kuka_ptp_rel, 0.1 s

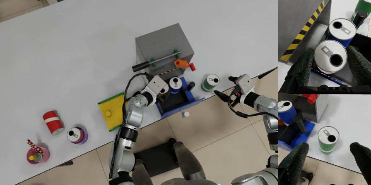R joints 7 -57 -16 4 40 32 40, 311 -315 117, 78 31 -54, 37 -93 0, 73. L joints -65 12 -43 39 -25 38 -33, 387 -90 94, 35 -73 -59, -90 -44 0, 52. Camera 175 81 869, 28 -10 -96, -33 -94 0

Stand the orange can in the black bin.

R: GRIP(74.0)
L: GRIP(16.1)
